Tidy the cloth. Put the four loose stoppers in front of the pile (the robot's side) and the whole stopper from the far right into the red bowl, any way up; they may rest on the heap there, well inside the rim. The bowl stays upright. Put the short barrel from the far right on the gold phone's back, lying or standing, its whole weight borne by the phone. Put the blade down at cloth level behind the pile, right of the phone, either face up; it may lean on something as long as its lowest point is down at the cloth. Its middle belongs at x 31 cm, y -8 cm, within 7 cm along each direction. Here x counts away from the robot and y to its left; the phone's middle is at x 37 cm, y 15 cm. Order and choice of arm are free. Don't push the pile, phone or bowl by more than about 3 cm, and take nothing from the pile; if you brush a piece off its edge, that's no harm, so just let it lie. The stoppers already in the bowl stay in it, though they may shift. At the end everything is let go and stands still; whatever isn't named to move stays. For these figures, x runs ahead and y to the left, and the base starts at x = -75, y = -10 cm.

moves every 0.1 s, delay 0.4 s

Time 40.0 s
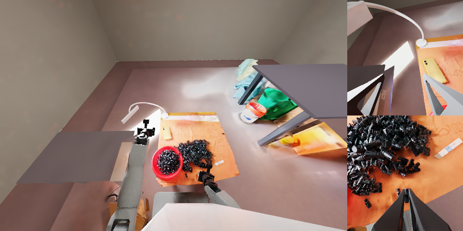C550 R559721285506587549597507476010e601639167 L445679364490558581599515501089e455653211 E500551

R469496511500482501491
R473497513501482500491
R473498514501482500491
R472498513500482500491
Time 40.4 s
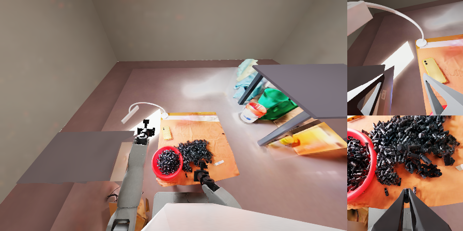C550 R545715287490587548599510502010e605640172 L445679364490558581599515501089e455653211 E500551

R472498514500482500491e515504546
R471497515501482500491e515503550
R472498516500482499491
R472498518500482499491
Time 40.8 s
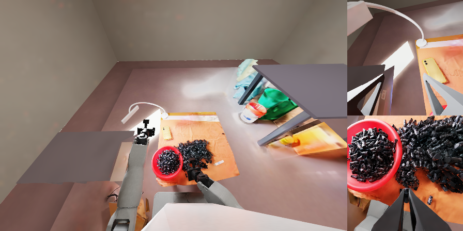C550 R531715290476587543595512528010e610643184 L445679364490558581599515501089e455653211 E500551

R471499517501482500491e505500554
R472499515501483500491e505498554
R484500513501489500491e505496542
R489503516501490499491e503496539
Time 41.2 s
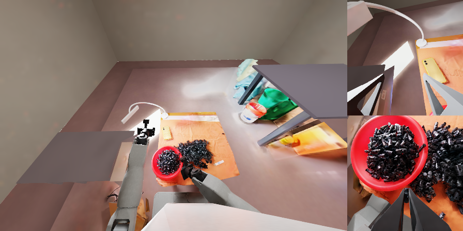C550 R517715292465588533585514551010e613644200 L445679364490558581599515501089e455653211 E500551

R489505512500490499491
R489505511501491499491
R491504510501493499491
R493501506501496500491e502495523
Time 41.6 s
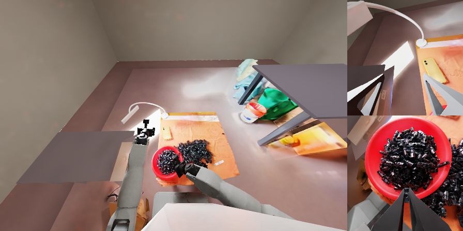C550 R506716294458587525572516567010e613644216 L445679364490558581599515501089e455653211 E500551

R495502505e503495520
R498503507
R502506508501500499491
R500507505
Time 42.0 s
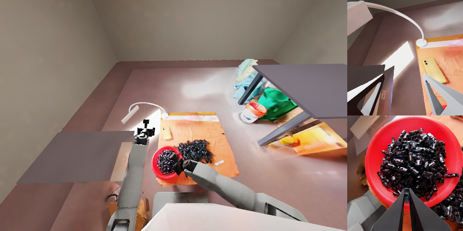C550 R502719296456588519564516575010e613643226 L445679364490558581599515501089e455653211 E500551

R498505505e500497514
R494505502500499500491e500496516
R498501506501499500514
R502498510502500500513
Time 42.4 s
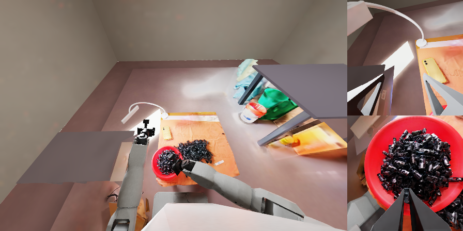C550 R501721296456588519564516575010e613642231 L445679364490558581599515501089e455653211 E500551

R502498505501500500511
R501499502
R501499502
R501499502
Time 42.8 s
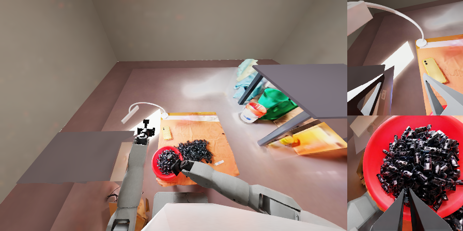C550 R499723296455588518563516576016e613642234 L445679364490558581599515501089e455653211 E500551

R501499502
hold
hold
hold
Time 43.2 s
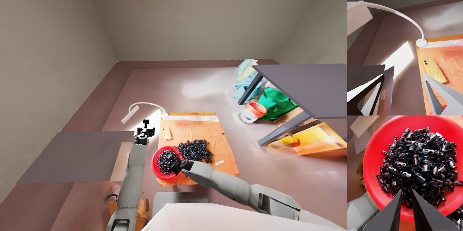C550 R499722296455587518562516576021e613642235 L445679364490558581599515501089e455653211 E500551

hold
R509490499500499499500
R517481497501497498500
R528481497501495497521
R535487497501494496521
R539493497502494495512e535475514
R539498494502494495500e535474514
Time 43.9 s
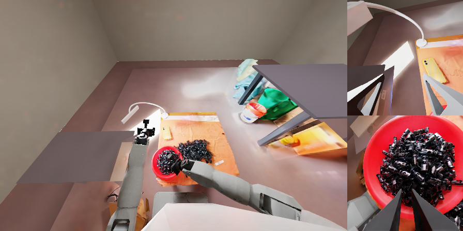C550 R499722296455588518562516577021e614641235 L445679364490558581599515501089e455653211 E500551

R540498498502494495500
R539496502503494496500
R537497499503493496500
R537499494502493496500
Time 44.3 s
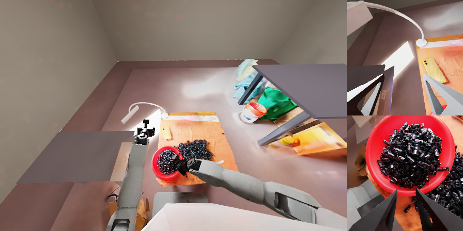C550 R512716293458590515555512583041e627633238 L445679364490558581599515501089e455653211 E500551

R538500493502494496500
R538500495502494496500e525474505
R538500496502493496500e524473505
R534498500503494496500
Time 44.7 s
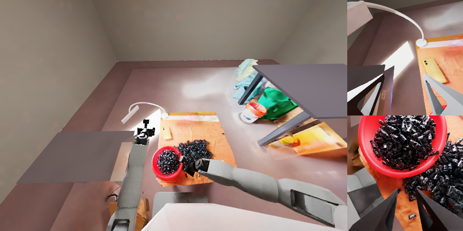C550 R527715292462591514547506588041e638624240 L445679364490558581599515501089e455653211 E500551

R523497504503497498500
R513506500502496498500
R509514496502495497500
R503512496501496498500
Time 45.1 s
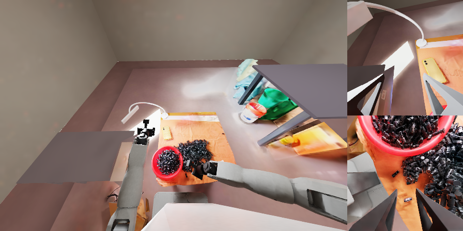C550 R541716288465593512539503592041e647616241 L445679364490558581599515501089e455653211 E500551

R499510501
R495508504
R492507503
R492507501
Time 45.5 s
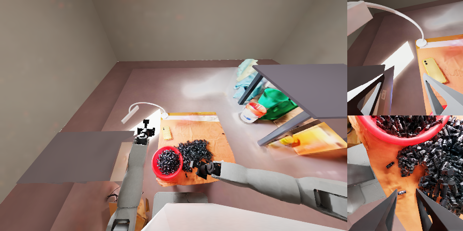C550 R547718288468594513533498594041e649613241 L445679364490558581599515501089e455653211 E500551

R494507500
R495508499
R494508498
R495505498
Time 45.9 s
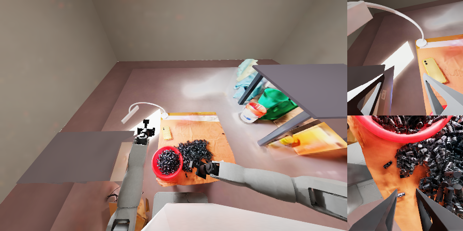C550 R546721289468594513533497595041e648614242 L445679364490558581599515501089e455653211 E500551

R496502498
R498501498
R499501497
R499501498
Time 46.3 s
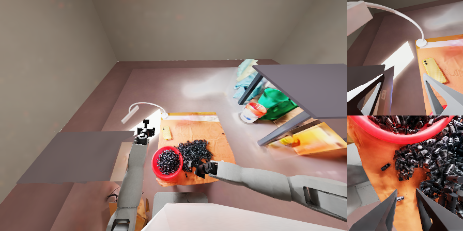C550 R545723291468594514533497594041e646616243 L445679364490558581599515501089e455653211 E500551

hold
hold
hold
hold
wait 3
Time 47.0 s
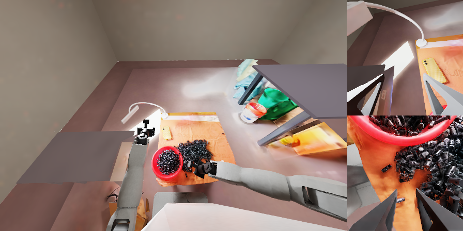C550 R544723290468594514532497595041e645616243 L445679364490558581599515501089e455653211 E500551

hold
R498505500
R495510499
R492514498500499500500
R490514497
R492512499
R494510500
R496508501
R497507501
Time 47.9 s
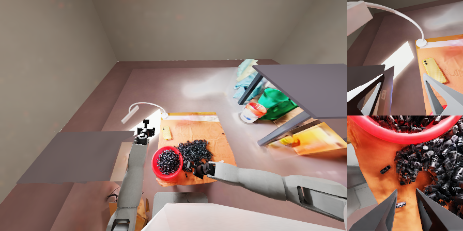C550 R543728290468594513532497595041e643618243 L445679364490558581599515501089e455653211 E500551

R498505501
R498504500
R499502500500500500460
R499500499500500500460
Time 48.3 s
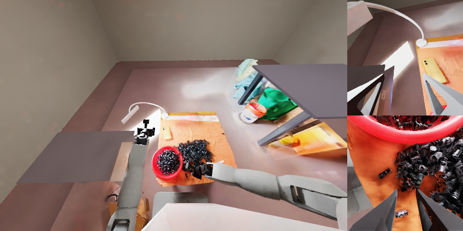C550 R541732290468594513532497595041e640621244 L445679364490558581599515501089e455653211 E500551

R500500501500500500473
R500500501500500500473
R500500501500500500473
R505491499
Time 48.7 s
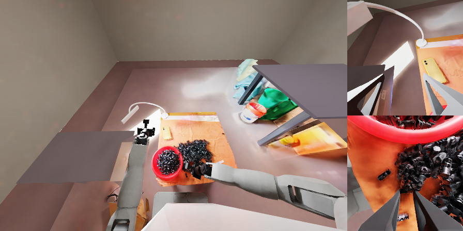C550 R540733290468594513531498595028e639621244 L445679364490558581599515501089e455653211 E500551

R511482497
R511471498
R511466500
R505476504
R501488507
R502498505
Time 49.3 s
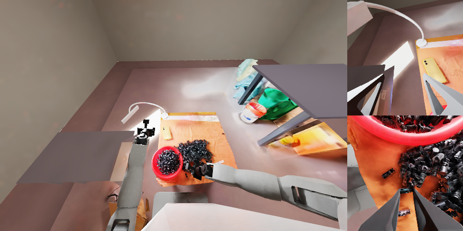C550 R541730288467594512531498595028e642620243 L445679364490558581599515501089e455653211 E500551

R500498503
R500498502
hold
hold
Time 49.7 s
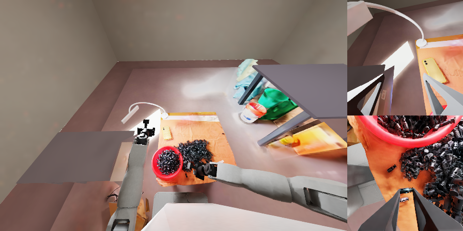C550 R543722288467594513531498595028e646616242 L445679364490558581599515501089e455653211 E500551

hold
hold
R490490501499502501490
R480481502498503503490
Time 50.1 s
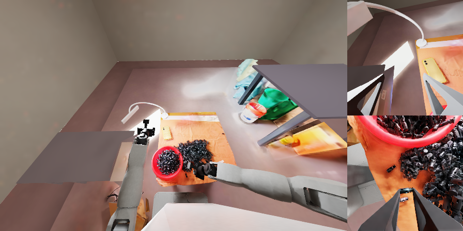C550 R543722288468594513531498595028e646616243 L445679364490558581599515501089e455653211 E500551

R468481503498504505490
R462487501498504505490
R460494498497504504490
R460498495496503504490
R460500495496503505490e477516507
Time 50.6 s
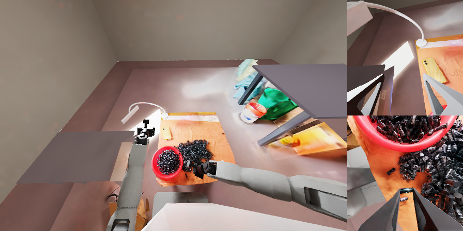C550 R540718290467594513535500594028e645617243 L445679364490558581599515501089e455653211 E500551

R461501499497504504490e476515508
R462501502498504504490
R460500502498504505490
R460502502498504505490
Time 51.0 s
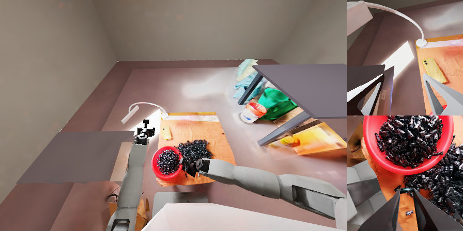C550 R525714291462592511540505591028e637623245 L445679364490558581599515501089e455653211 E500551

R463505498498504504490
R475504496498502503490e484506507
R480507494498501503490e487503509
R484508501499502502490
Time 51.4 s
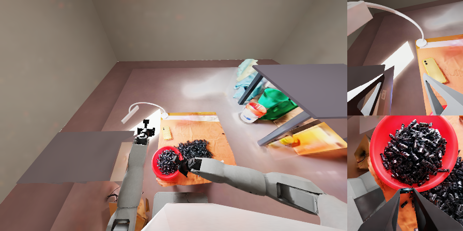C550 R511714293458590512545510589028e628629248 L445679364490558581599515501089e455653211 E500551

R486507509501503502490
R483505503500502502490
R488503498
R492504496e495498508
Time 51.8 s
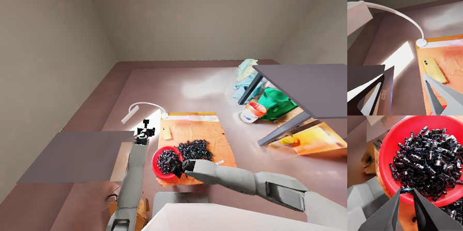C550 R501717290455589510548515587028e621633249 L445679364490558581599515501089e455653211 E500551

R495507497e497497510
R497508500
R496505506
R493504503
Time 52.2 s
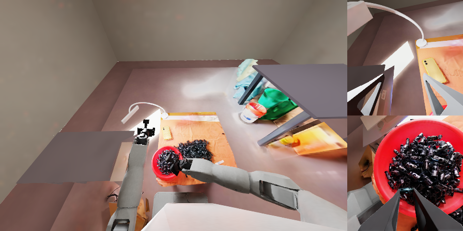C550 R496719293454588512550515585028e617634250 L445679364490558581599515501089e455653211 E500551

R492504500
R495503500500500501514
R497501500500500501513e500498504
R499501499500500501511e501497504
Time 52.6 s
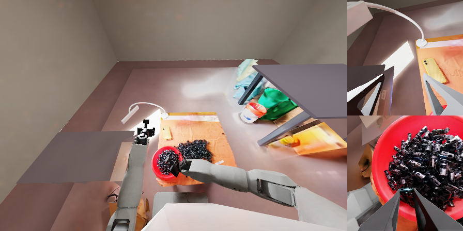C550 R496722292454588511550515585028e616634252 L445679364490558581599515501089e455653211 E500551

R501500503
R501500502
R501500502
hold
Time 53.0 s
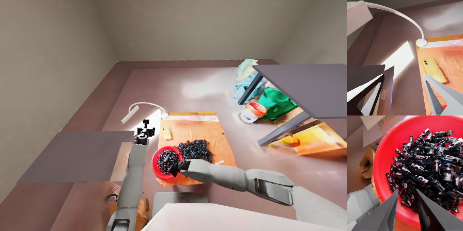C550 R494723292453588511550516585038e614634253 L445679364490558581599515501089e455653211 E500551

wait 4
R506490498501503500500
R512480495501506500500
R521480488501511500490
R527489478500514500490
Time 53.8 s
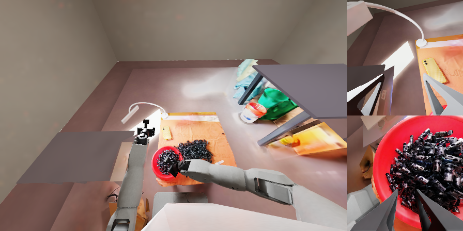C550 R494723292453587511550516585039e615634253 L445679364490558581599515501089e455653211 E500551

R530498469498515500494
R530501467498515500500
R530501472499516500500
R529500476500516500500
